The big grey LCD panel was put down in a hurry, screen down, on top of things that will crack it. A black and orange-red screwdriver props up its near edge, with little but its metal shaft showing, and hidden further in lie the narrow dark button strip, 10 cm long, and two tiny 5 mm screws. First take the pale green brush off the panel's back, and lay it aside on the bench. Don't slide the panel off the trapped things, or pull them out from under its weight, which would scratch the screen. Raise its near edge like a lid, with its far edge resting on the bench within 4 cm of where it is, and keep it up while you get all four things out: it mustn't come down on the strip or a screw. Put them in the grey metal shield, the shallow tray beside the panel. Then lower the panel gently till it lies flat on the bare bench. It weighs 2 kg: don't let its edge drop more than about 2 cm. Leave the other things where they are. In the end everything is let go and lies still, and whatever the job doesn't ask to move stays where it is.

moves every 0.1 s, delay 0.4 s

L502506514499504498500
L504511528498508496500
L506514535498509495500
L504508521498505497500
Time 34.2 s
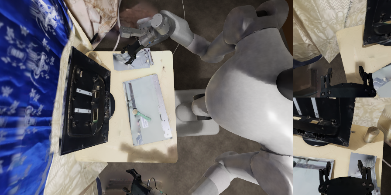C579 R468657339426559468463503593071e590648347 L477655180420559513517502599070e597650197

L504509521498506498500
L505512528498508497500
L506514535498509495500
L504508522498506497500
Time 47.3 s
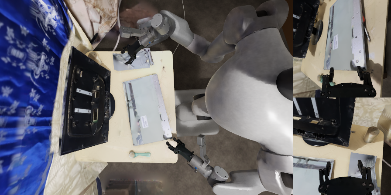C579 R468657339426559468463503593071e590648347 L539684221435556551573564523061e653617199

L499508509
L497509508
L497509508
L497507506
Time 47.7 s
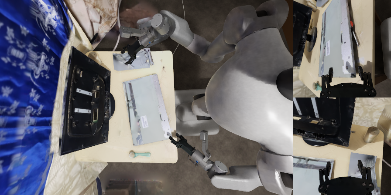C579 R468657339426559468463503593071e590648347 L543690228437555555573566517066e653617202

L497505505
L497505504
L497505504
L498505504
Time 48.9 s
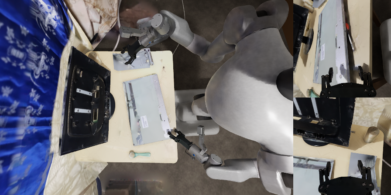C579 R468657339426559468463503593071e590648347 L542696233437555555573566517066e651622205

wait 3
R514497503 L494504501498500506500
R529494507 L488509502497500511500
R524497507 L492507504499500508500
R524497507 L491502504499500509500
R530494507 L488498505498500512500
R524497506 L491499505499500509500
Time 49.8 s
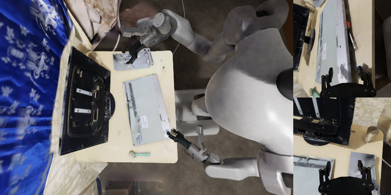C579 R471656339425559468463503593071e593648347 L540698233434552553568571515066e651623206

R521498505 L494499504500501506500
R521496505 L494499503499501506500
R520497505 L495499503499500506500
R516498504 L496500503499500504500
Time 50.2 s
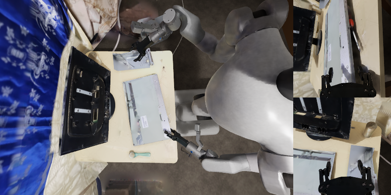C579 R482654342426559468463503593071e603646347 L536698234426544552557581513066e649626209

R510499502 L497500502500500502500
R504499501 L498499500500500501486
L500500500500500501486e500499494
L502502500500500501476e500499494
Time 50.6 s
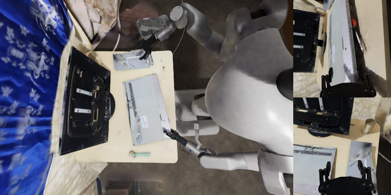C579 R490653344426559468463503593071e610644346 L533698236423538551550586511066e647628209

L503503501500500500483
L503501501500500500470
L502499501501500500477
L501497501501500501467
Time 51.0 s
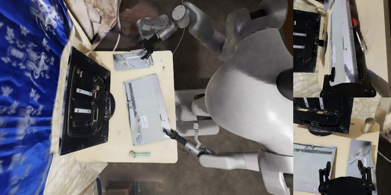C579 R491653345426559469463503593071e612643346 L533698236422537551549587511051e647628209

L501496501501500501477
L501494501501500501478
L500491501501500501478
L498489500
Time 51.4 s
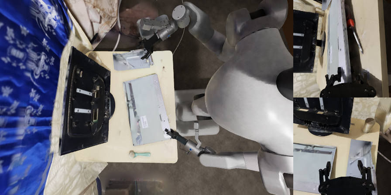C579 R491652345426559468463503593071e612643346 L534700236423538551550586511024e647627208

L497488500
L497489500
L498491501
L498493501
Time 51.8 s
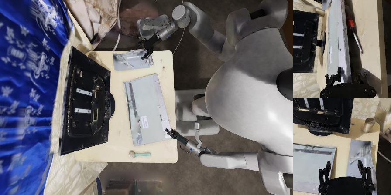C579 R491652345426559468463503593071e612643346 L535700236423538551550586511023e648627208

L498494501
L498494501
L498494501
L498495501
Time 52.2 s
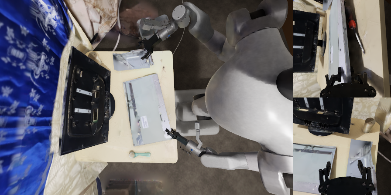C579 R491652345426559468463503593071e612643346 L535698236423538551550586511022e648626208

L498496501
L498497501
L499498500
L499498500
hold
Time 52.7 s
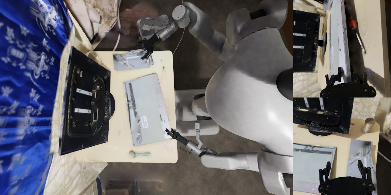C579 R491652345426559468463503593071e612643346 L535698236423538551550586511022e649626208

hold
hold
hold
L499493500
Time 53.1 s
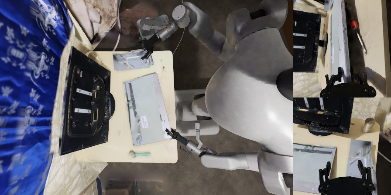C579 R491652345426559468463503593071e612643346 L534697236423537551549586511021e649626208

L497486499
L495479499
L494475499500500500481
L492473498499500500483
L491474497499500500484
L490475496500500498486
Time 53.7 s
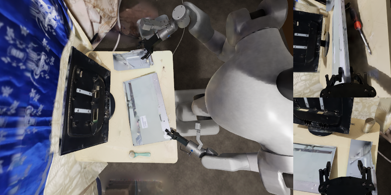C579 R491652345426559468463503593071e612643346 L533692236423537551549586512019e650625208

L488476496500500497487
L486476495500500495488
L484476495501500492488
L482476495501500491490
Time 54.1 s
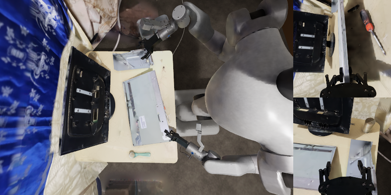C579 R491652345426559468463503593071e612643346 L530682236423537552550586512014e651623208

L481477494501500490490
L480477494502500489490
L478478494502500489490
L477480494501500489490
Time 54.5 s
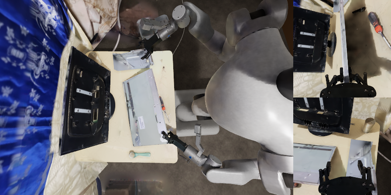C579 R491652345426559468463503593071e612643346 L524671234428545553560579514012e647626203

L477481494501500489490
L476482493502499489490
L474482493502499489490
L473484492502500489490e446499457
